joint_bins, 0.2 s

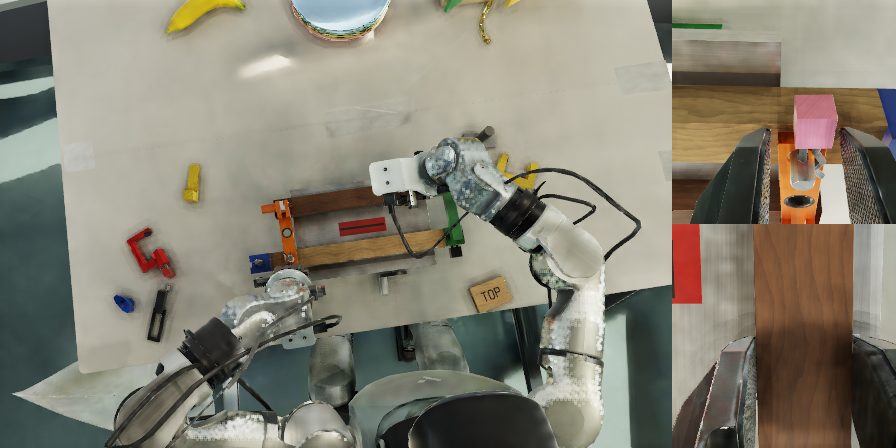R joints -89 -34 74 27 32 36 63, 338 -15 83, -1 42 -91, 100 4 1, 30. L joints -114 93 -114 -40 26 -21 -55, 217 168 107, 34 2 -94, -6 100 0, 23. Camera 176 101 833, 16 -2 -99, -10 -99 0

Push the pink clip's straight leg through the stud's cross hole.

128 128 128 128 128 128 128 0 117 135 132 126 115 118 119 94
